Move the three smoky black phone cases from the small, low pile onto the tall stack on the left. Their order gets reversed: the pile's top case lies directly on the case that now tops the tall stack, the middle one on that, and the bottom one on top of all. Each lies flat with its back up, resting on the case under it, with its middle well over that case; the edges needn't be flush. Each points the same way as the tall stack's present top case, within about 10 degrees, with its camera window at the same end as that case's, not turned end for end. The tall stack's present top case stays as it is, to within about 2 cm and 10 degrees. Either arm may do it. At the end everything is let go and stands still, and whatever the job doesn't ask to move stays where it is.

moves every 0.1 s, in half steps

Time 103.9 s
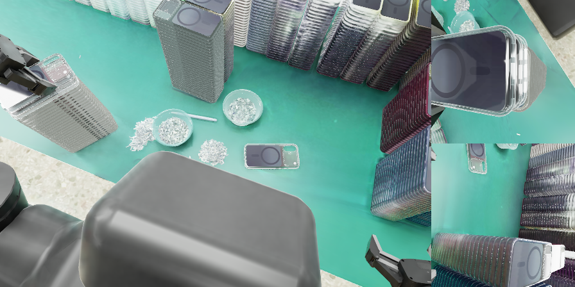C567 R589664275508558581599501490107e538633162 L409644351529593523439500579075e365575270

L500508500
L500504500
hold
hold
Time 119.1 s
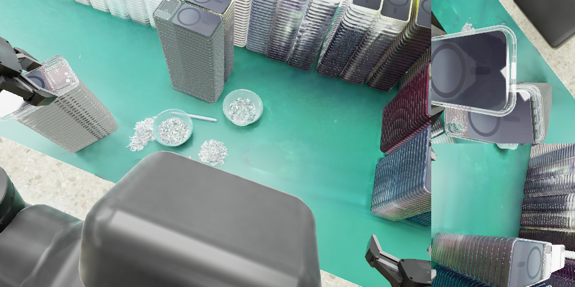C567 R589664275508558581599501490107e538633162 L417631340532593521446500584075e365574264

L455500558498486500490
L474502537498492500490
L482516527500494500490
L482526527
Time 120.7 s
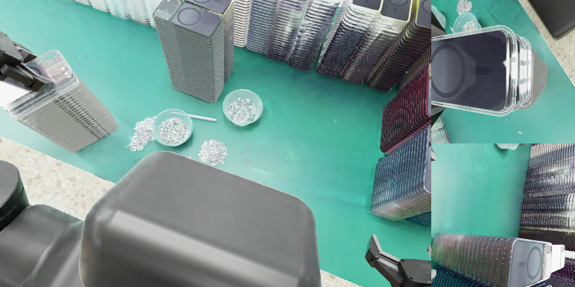C567 R589664275508558581599501490107e538633162 L409642351529593523439499579075e365572270

L500510500
L500506500
hold
hold
hold
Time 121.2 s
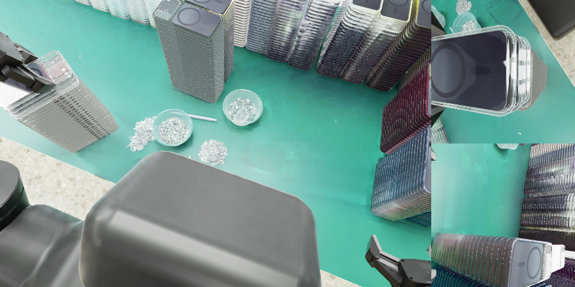C567 R589664275508558581599501490107e538633162 L409642351529593523439500579075e365573270

hold
hold
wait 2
L500500500500500500532
L500498500500500500532
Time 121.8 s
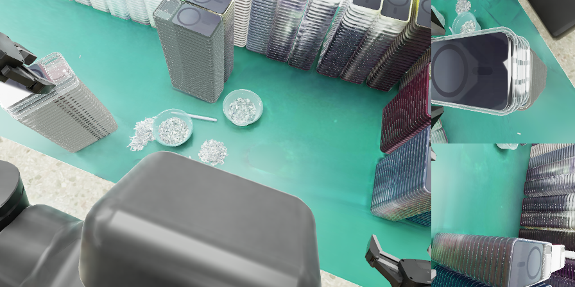C567 R589664275508558581599501490107e538633162 L409642351529593523439500579089e365573270

L500494500500500500525
L500488500500500500508
L500472500
L500458500
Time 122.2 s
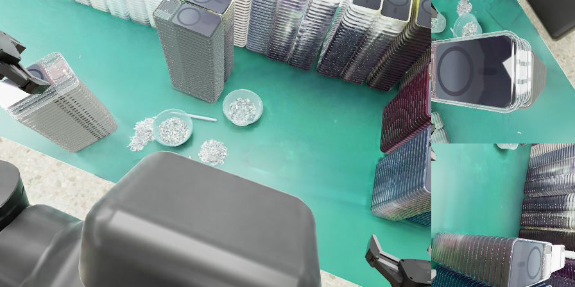C567 R589664275508558581599501490107e538633162 L409639351529593522439500579106e365572270

L500438502
L500426502
L501436504
L501452504e507472495
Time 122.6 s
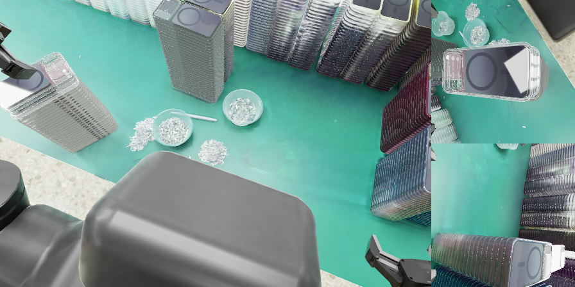C567 R589664275508558581599501490107e538633162 L409627351529593523439500579106e366570270

L502474500e507478495
L498490498
hold
hold
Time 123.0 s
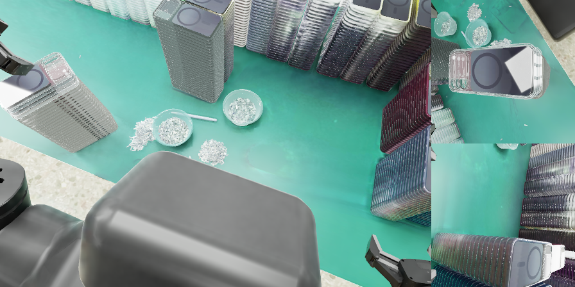C567 R589664275508558581599501490107e538633162 L409625351529593523439499579106e367568270

hold
hold
hold
hold
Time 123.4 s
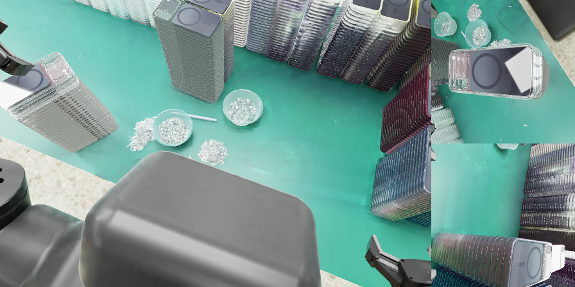C567 R589664275508558581599501490107e538633162 L409625351529593523439500579106e367567270

hold
hold
hold
hold
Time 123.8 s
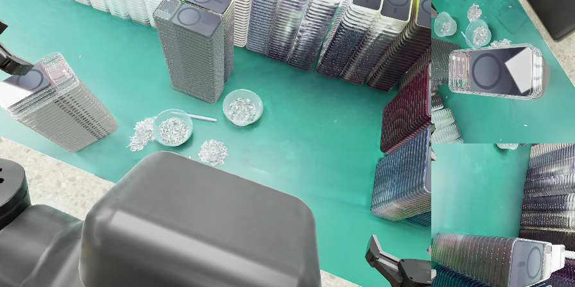C567 R589664275508558581599501490107e538633162 L409625351529593523439500579106e367567270

hold
hold
hold
hold
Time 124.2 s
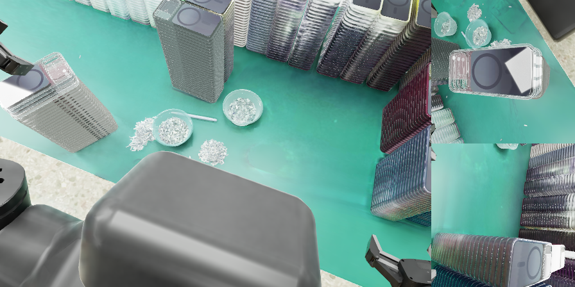C567 R589664275508558581599501490107e538633162 L409625351529593523439500579106e367567270

done
